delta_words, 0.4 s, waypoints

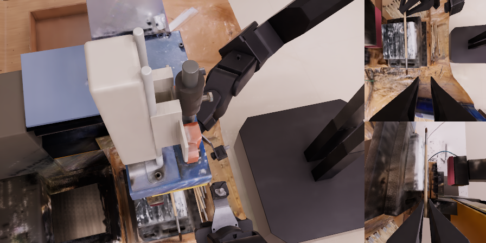R -41 759 277, -67 19 -72, -18 -98 -9, 9. L 58 718 111, -20 90 38, 97 13 21, 24. Camera 1019, 0 90 44, 100 0 0

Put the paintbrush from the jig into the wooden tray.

R right 6 up 6 away 7 tipaway 0 close 9 L open 1
